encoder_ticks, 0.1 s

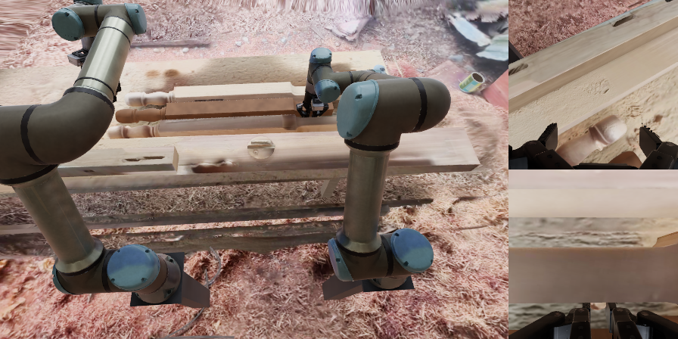R joints 92 -56 94 -122 -90 3, 614 -220 17, -11 0 -99, 2 100 0, 18. L joints 89 -64 67 -72 -78 28, 578 547 255, -36 22 -91, 52 85 0, 88. Camera -162 43 1017, 48 -1 -88, -5 -100 -2
3091,1410,3113,662,1021,2084,18,3056,1325,2814,1229,1159,2372,88

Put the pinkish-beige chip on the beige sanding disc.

3091,1401,3107,679,1021,2084,0,3056,1325,2814,1229,1159,2372,87
